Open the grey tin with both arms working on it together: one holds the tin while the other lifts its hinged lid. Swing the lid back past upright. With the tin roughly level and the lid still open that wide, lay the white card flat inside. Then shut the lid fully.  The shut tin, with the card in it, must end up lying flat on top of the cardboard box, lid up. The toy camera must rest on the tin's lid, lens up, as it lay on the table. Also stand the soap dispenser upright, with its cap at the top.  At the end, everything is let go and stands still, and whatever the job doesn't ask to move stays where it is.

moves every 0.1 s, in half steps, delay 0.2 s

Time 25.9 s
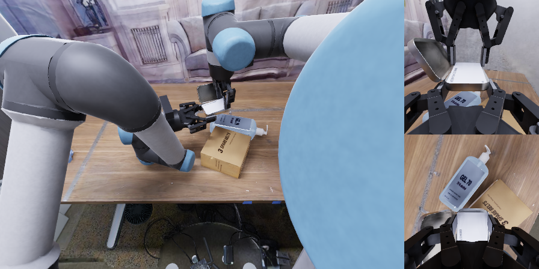C547 R521602384511599509535505406050 L510609381594501535535500406060

R499498498502500499506
hold
hold
hold
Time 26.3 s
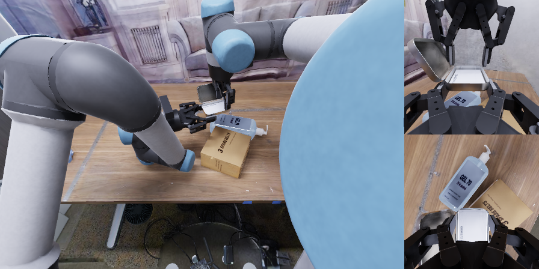C547 R521602384511599510535505406056 L510609381594501535535500406060

R500486500
R501472502
R496444506496500506500
R491426509492500509500
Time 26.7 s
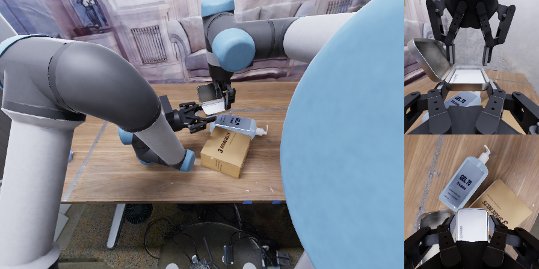C547 R521602384511599510535505406056 L510609381594501535535500406060

R482426515487498517500
R476442516484498520500
R483470512488498515500
R492488507494500506500
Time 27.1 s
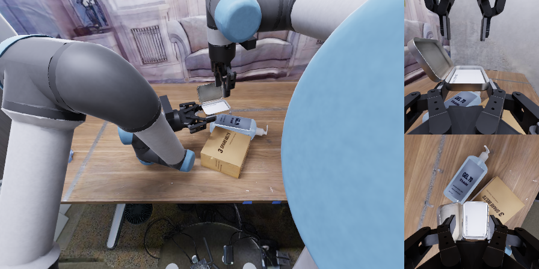C547 R519590385506600505535503406056 L510609381594501535535500406060

hold
hold
hold
hold
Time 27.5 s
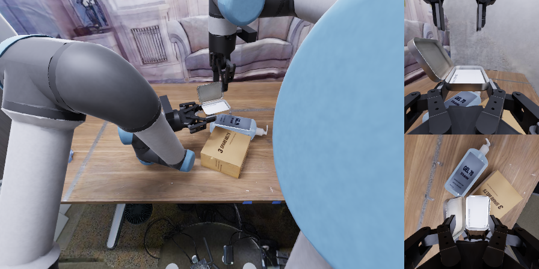C547 R517586386500600500535500406056 L510609381594501535535500406060

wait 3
R499504509
R495508516
R487516536
R479520551
R482532546
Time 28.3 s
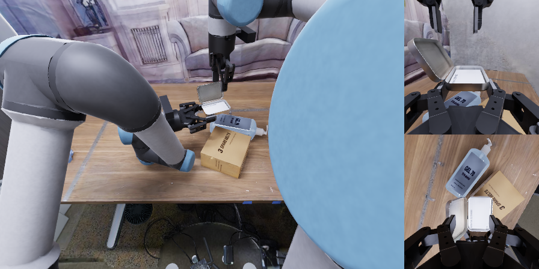C547 R517587389500600500535500406056 L510609381594501535535500406060

R486540528
R496536501
R502528487
R508504472
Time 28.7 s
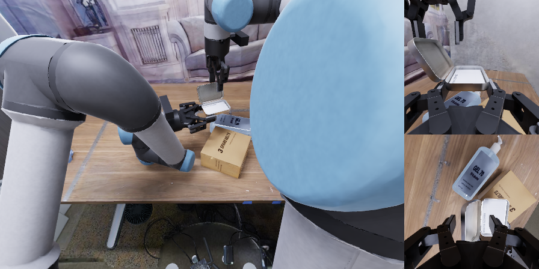C547 R514593395500600500535500406056 L510609381594501535535500406060

R509486470
R514474460
R516476453
R520484445
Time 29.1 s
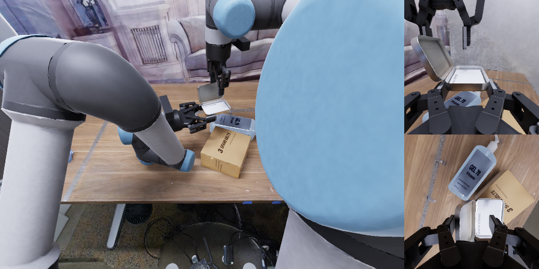C547 R515594391500600499535500406056 L510609381594501535535500406060

R520490445
R521506444
R520514447
R518528452
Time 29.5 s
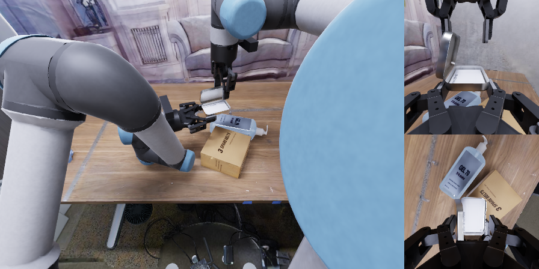C547 R518591383500600499535500406056 L510609381594501535535500406060

R515536457
R509538470
R508534478
R504526488
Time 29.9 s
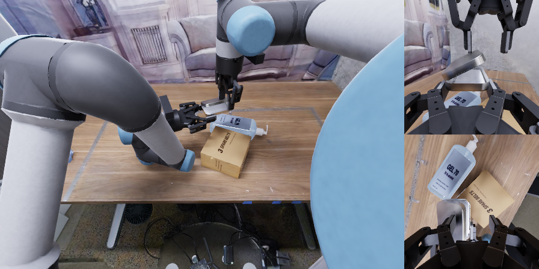C547 R522597374500600499535500406056 L510609381594501535535500406060

R503520491
R501510496
R501504496
R501498496500500500513
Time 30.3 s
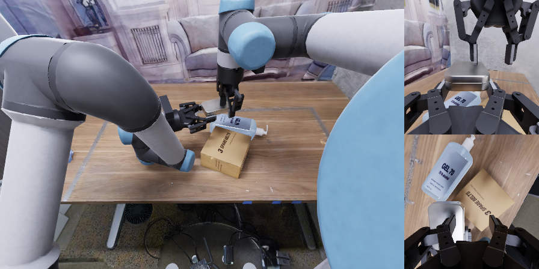C547 R523601372500600500535500406056 L510609381594501534534500406060

R499494498500500500513
R499490498500500500524
R498486501500500500513
R494492508500500500512
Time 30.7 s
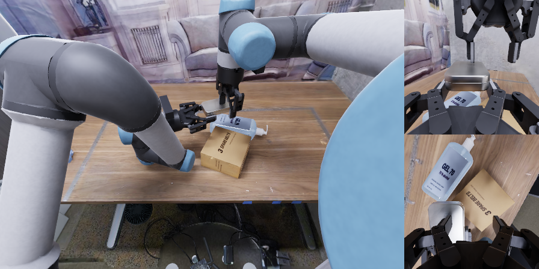C547 R523601372500600500535500406069 L510609381594501534534500406060

R492496520
R484502539
R478502554
R479502549
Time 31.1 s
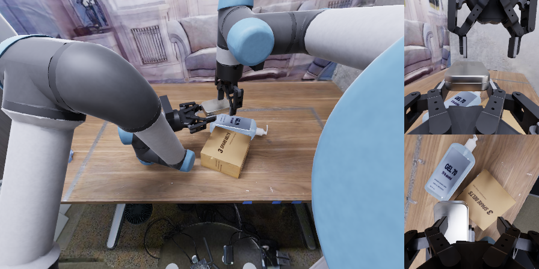C547 R522600375500600500535500406081 L510609381594501534534500406060

R484502535
R492502515
R496502506
hold
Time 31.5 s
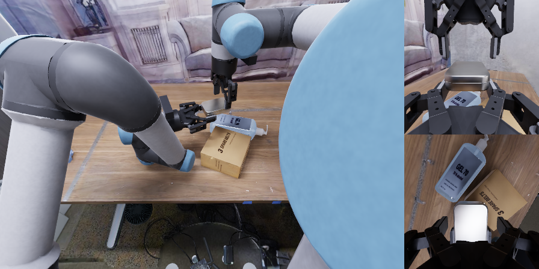C547 R519600383500600500535500406081 L510609381594501534534500406060

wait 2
R497506499
R497514499
R499522498500500500495
R499528496500500500495
R499526496500500500493
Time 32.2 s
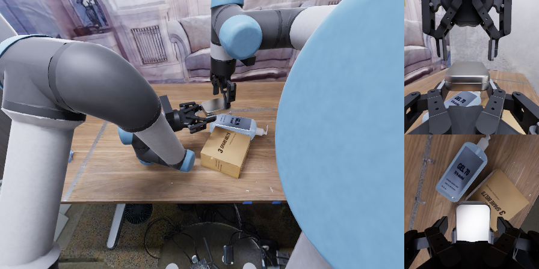C547 R518601383499600500535500406081 L510609381594501534534500406060

R499524498
R500514500
R499508498
R499502498500500500460
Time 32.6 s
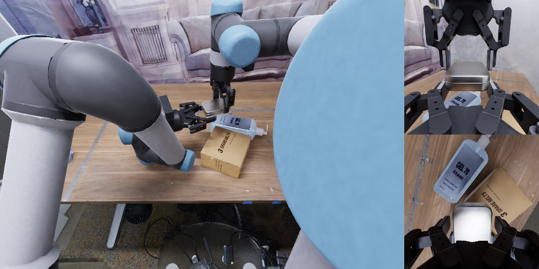C547 R518605383499600500535501406074 L510609381594501534534500406060

R499502498500500500460
R500500500500500500460
R501502497498500501460
R501502497498500501460
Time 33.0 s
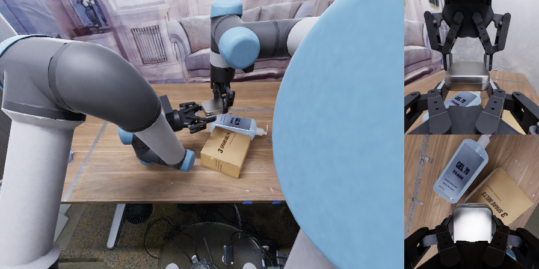C547 R518606383499600500535501406060 L510609381594501535535500406060

R500502500500500500460
R500500500
hold
hold
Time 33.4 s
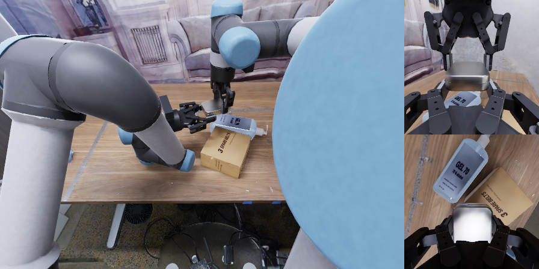C547 R518606383499600500535501406060 L510609381594501535535500406060

hold
L500500500500500500525
L500500500500500500525
L500500500500500500525
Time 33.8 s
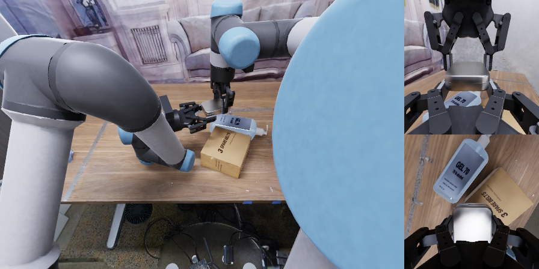C547 R518606383499600500535501406060 L510609381594501535535500406060

L500500500500500500521
L488500496500500500508
L474500492
R509492503 L445500480
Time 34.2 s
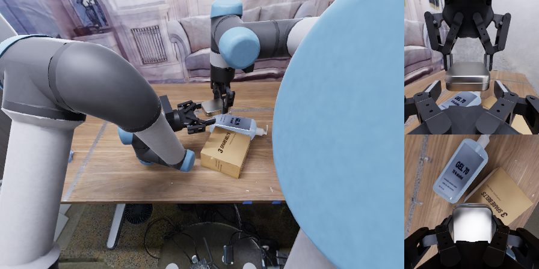C547 R518606383499600500535500406060 L510609381594501535535500406084

R519484506 L423500473498498501500
R530506484500504500490 L394508472491488505500
R535534459500506500490 L376514476485478511500
R538568430500510500490 L362520479478468516500
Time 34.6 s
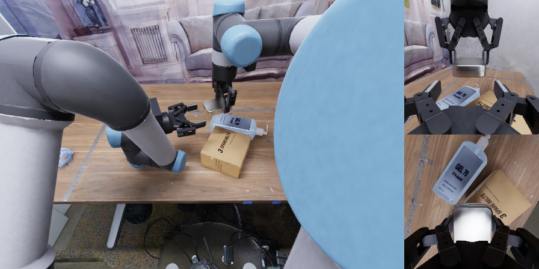C547 R519605383499600500535500406060 L502609378594501535535500406085

R537580422502510499490 L358520480476466516500
R530584431502510499490 L358522480476466516500
R524580446502508499490 L357524482476466516500
R512572473 L356524480476466516500
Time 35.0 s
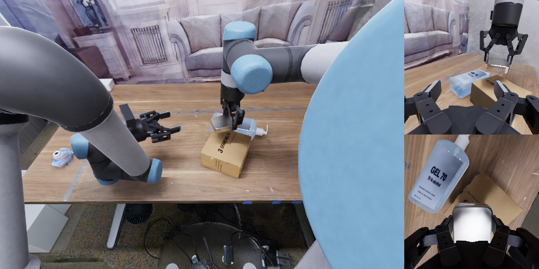C547 R526616373500600499530499405060 L478612374586513549550492414085

R507566489 L356524480474466517500
R501542502 L356524479474466517500
R503526501 L356524479474466517500
R501512502 L356524479476466516500
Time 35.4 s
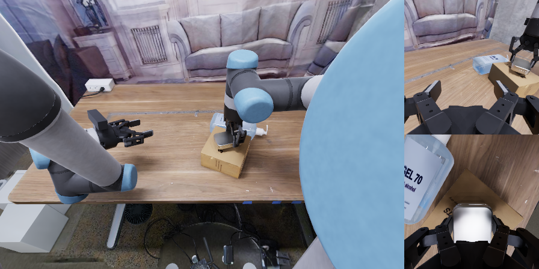C547 R529631365500600500527500404060 L449617370570533564570486430085

R501512502 L358524478476466516500
R501508502 L357524476476466516500
R501504502 L357524476474466517500
L357524476474468517500
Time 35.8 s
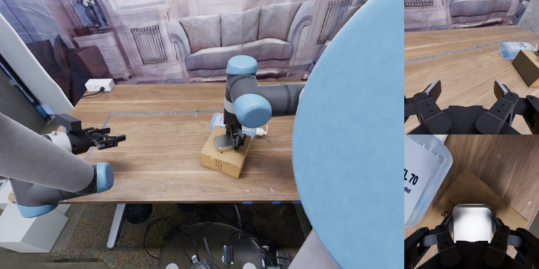C547 R529633365500600500527500404060 L426621367553548570583484447085

L355524477474466517500
L355524477477466518500
L355522477477466518500
L357522476476468516500
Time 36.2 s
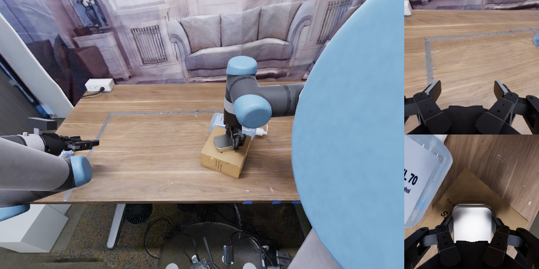C547 R529634365500600500527500404060 L400625363532564570594487468085

L357522476474466517500
L373530479478470516500
L389540482481474513500
L435552488489484506500
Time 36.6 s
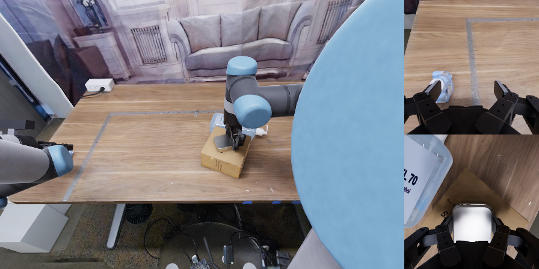C547 R529634366500600500527500404060 L371630358507578562600496493085

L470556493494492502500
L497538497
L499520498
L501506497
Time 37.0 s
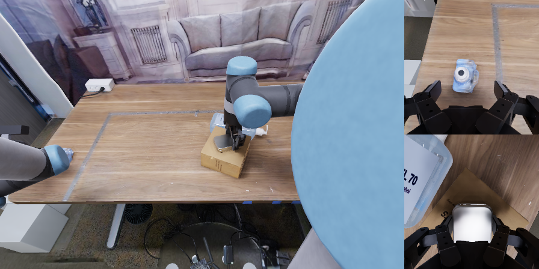C547 R529634366500600500527500404060 L360638357498582558600500503085

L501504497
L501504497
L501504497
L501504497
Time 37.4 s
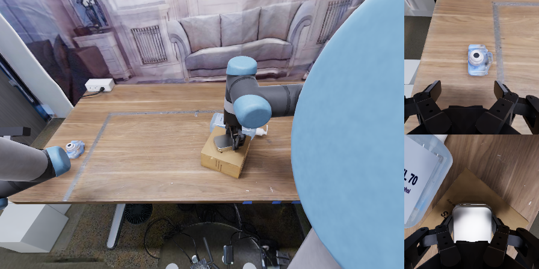C547 R529634366500600500527500404060 L360639357498582558600500503085

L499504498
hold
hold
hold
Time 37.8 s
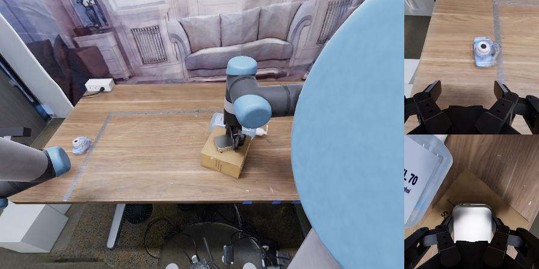C547 R529634366500600500527500404060 L360639356498582558600500503085

hold
R500500500500500500519 L508500510
R500500500500500500519 L513500519
R500500500500500500519 L529500543
R500500500500500500513 L539498561
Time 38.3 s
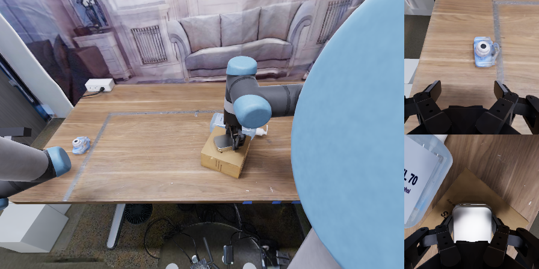C547 R529634366500600500527500404060 L360639356498582557600500503085

R500488500 L548500575
R500476500 L546500575
R503448501 L533520567
R503428503 L520536559
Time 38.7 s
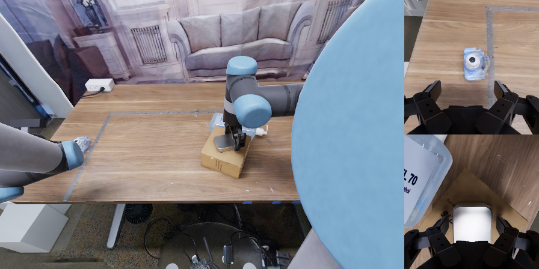C547 R529634365500600500527500404078 L366639366498582557600500503085

R532438525501514510500 L507546546
R559462546502528518500 L503542539
R590490567503542527500 L500536532
R599500575501546527500 L501534527
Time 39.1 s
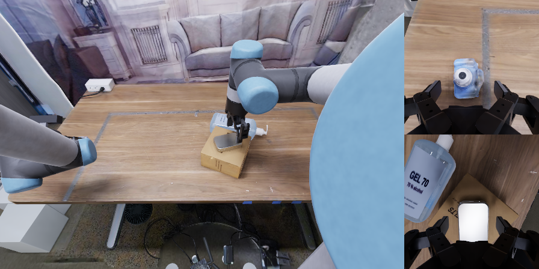C547 R530624366499600499526500403078 L371645376498582557600500503085

R607510580499548530500 L502526525
R607510580500550532500 L501524523
R599514575501546529500 L501512515
R593518570503544527500 L501504508
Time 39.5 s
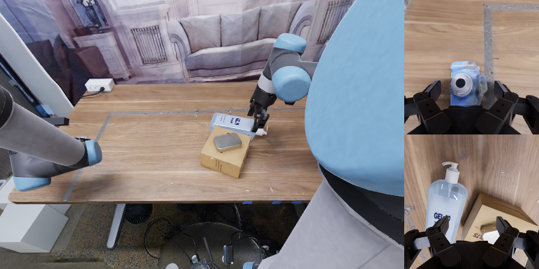C547 R550624381479598503494502400078 L371652381498582557600500503085

R557532544501526516500 L501496504500500500460
R528544522501512508500 L501496504500500500460
R501532504 L501496504500500500460
R501514502 L501496504503502501460
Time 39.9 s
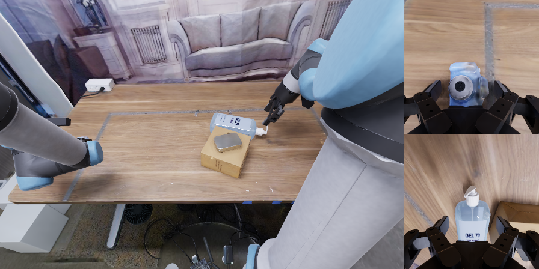C547 R564629391467594510471500404078 L371654382498582557600500503077

L501496504501502502460
L501498502500500500460
L500500500500500500460
hold
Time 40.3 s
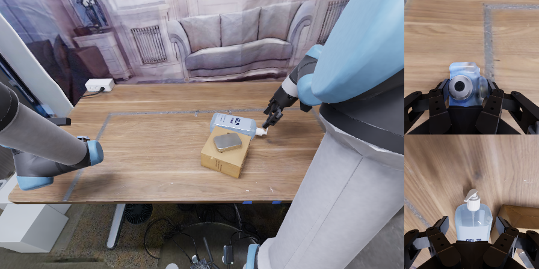C547 R564632392467594510470500404078 L371653382498582557600500502057

hold
hold
hold
R498514501500500500491
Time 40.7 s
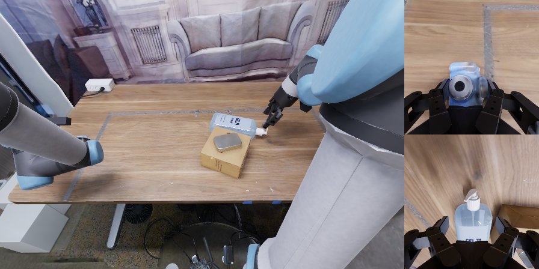C547 R564632392467594510470500404078 L371653383498582558600500502057

R494528500500500500491
R490554501500500500481
R487566500500500500489
R490570501500500500490
R492562501
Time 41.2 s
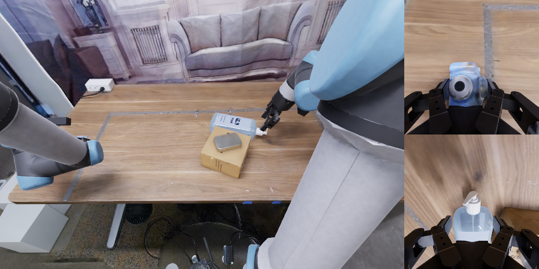C547 R563638392467594510470500404064 L371653383498582557600500502057

R494550500
R494542500
R496524499
R497512499
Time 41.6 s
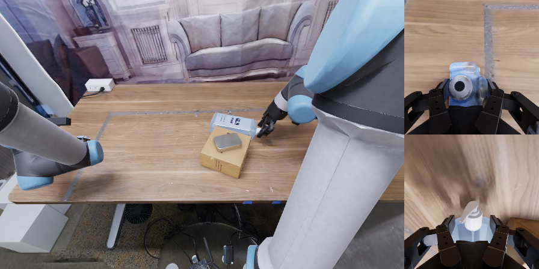C547 R562647392467594511470501404058 L371653383498582557600500502057

R497502499498500501460
R497502499500500500460
R498500501500500500460
R500502500500500500460
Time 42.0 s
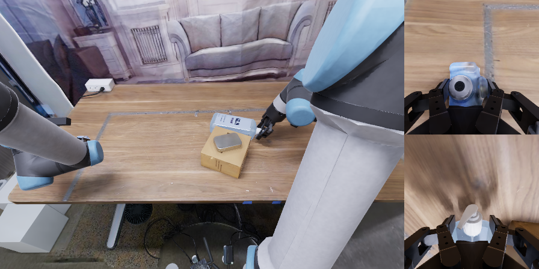C547 R561650392467594510470500404050 L371653382498582557600500502057

R500500500500500500471
R501500502500500500472
R501500502500500500472
hold
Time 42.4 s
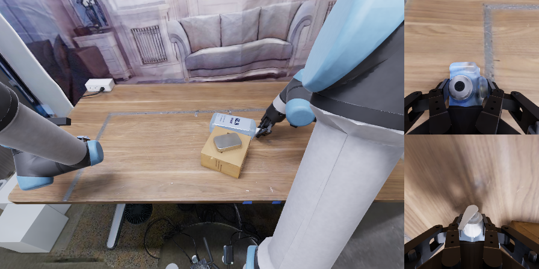C547 R561650392467594510470500404028 L371653382498582557600500502057

hold
hold
R500478500497500491490
R502458499494500483490
R504420499491500465490
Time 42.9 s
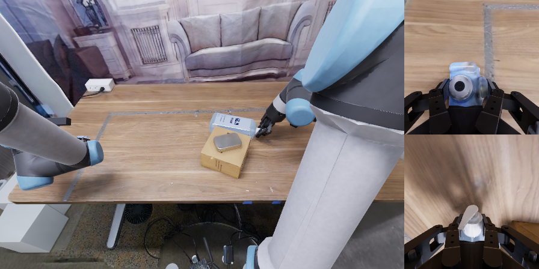C547 R561650392467594510470500404028 L371653382498582557600500502056

R506398500487500456490
R505382503486500446490
R505386503486500446490
R505394503485500444490
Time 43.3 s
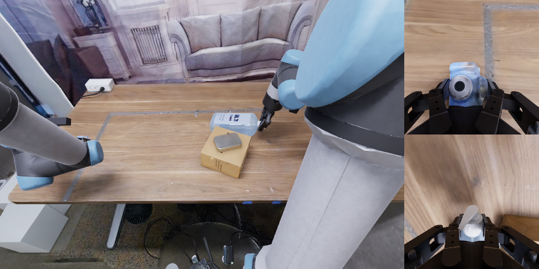C547 R562637391489599503470499404028 L371653382498582557600500502056

R505402503484500444490
R505410503484500444490
R505418503485500444490
R504428501486500446490
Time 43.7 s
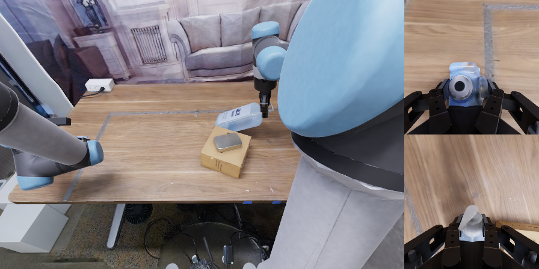C547 R563621391520598493470499404028 L371653382498582557600500502056

R505436503486500446490
R505446503484500444490
R505454503484498444490
R504466501484498444490
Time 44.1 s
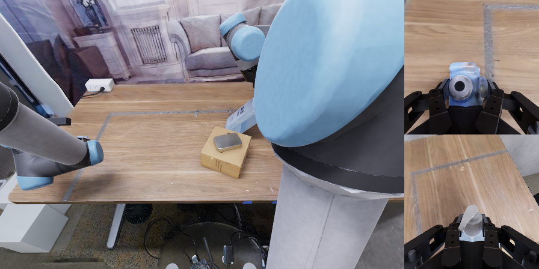C547 R564607391555581482470499405028 L371653382498582557600500502056

R504472501484500444490
R505484503485500444490
R506490504486500446490
R503504503490498463490
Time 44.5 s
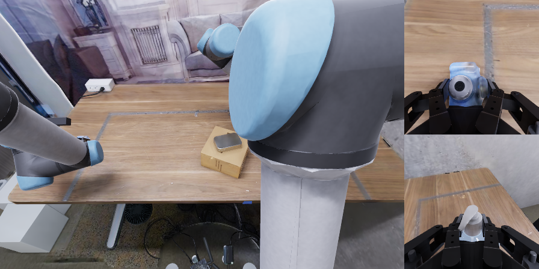C547 R565602391577558475470499404028 L371653382498582557600500502056

R501512504496500480490
R501514502
R501510504
R501502504
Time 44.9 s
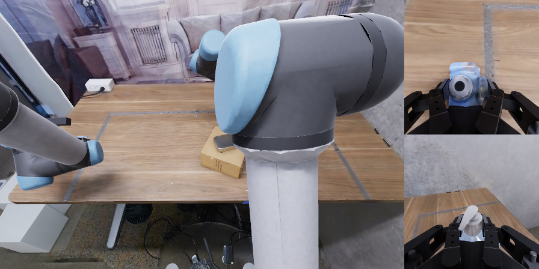C547 R565603391589535472470499405028 L371653382498582557600500502056

hold
hold
hold
hold
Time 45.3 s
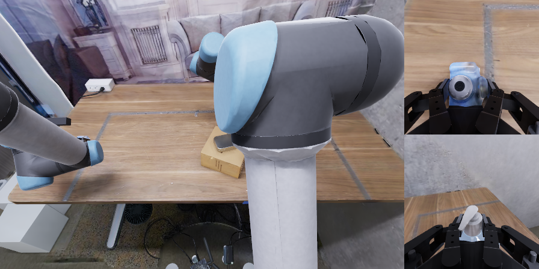C547 R565605391589535472470500405028 L371653382498582557600500502056

hold
hold
R500500500500500500540 L500478500
R500500500500500500540 L500458500
R500500500500500500540 L510416499500502500490
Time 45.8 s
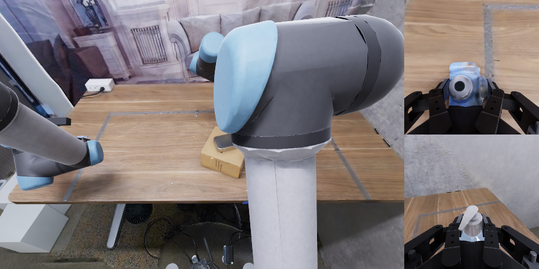C547 R565604391590535472470500405028 L371653382498582557600500502056

R500500500500500500533 L521390499500504500490
R500500500500500500521 L564394496500516500490
R500500500500500500510 L601418492500524500490
R488494502 L633442489502534499490
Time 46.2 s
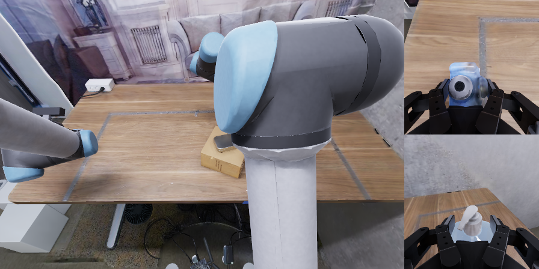C547 R565604391590535472470500405064 L373639382500582557600500500056

R477486506 L642446489502534499490
R446470516 L645452487502536499490
R427458522 L647450485500536500490
R431446521 L647450485501536502490
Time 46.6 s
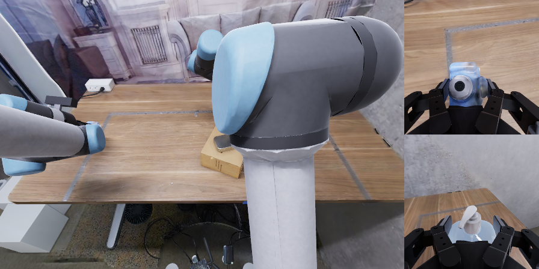C547 R563602392590535472470500404069 L396629380511582556598500481056

R449442513500504500500 L647450485501536502490
R507438496498510501500 L647456485500536500490
R549436484498514501500 L647458485500536500490
R593452475500518500500 L649464484500536500490
